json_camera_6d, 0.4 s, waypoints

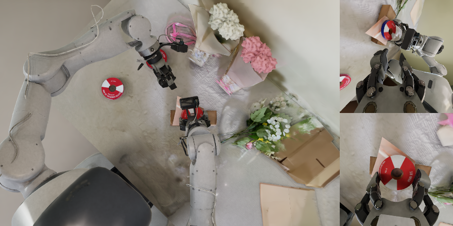R 89 18 1295, -9 -38 92, 99 -16 3, 94. L 4 -102 1173, 47 72 52, 40 35 -84, 27. Camera 1368, 0 -13 -99
{"right": {"position": [0.089, 0.018, 1.295], "rotation": [-0.136, -0.912, -0.386, 0.987, -0.158, 0.027], "gripper": 0.094}, "left": {"position": [0.004, -0.102, 1.173], "rotation": [0.788, -0.603, 0.125, 0.404, 0.353, -0.844], "gripper": 0.027}}

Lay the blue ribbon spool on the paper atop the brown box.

{"right": {"position": [0.089, 0.017, 1.297], "rotation": [-0.138, -0.912, -0.386, 0.987, -0.161, 0.027], "gripper": 0.070}, "left": {"position": [0.004, -0.101, 1.173], "rotation": [0.788, -0.603, 0.125, 0.404, 0.353, -0.844], "gripper": 0.028}}
